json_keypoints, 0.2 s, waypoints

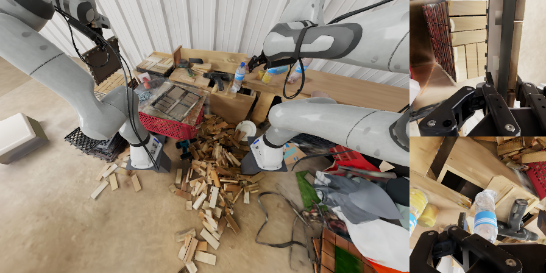R 345 -290 317, 37 6 -93, -25 97 -3, 88. L 616 750 308, 17 46 -87, 32 81 49, 27. Camera -320 2 718, 49 1 -87, 1 -100 0
{"right": {"points": [300.9, -296.8, 428.1, 358.2, -341.7, 318.6, 331.7, -237.5, 314.9]}, "left": {"points": [596.0, 694.8, 412.3, 623.9, 768.9, 319.0, 608.8, 730.6, 296.0]}}

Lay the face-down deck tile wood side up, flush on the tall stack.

{"right": {"points": [297.0, -337.3, 448.1, 353.1, -385.0, 339.2, 334.0, -279.2, 336.1]}, "left": {"points": [615.2, 724.4, 377.8, 643.6, 801.0, 289.3, 638.0, 786.2, 277.0]}}
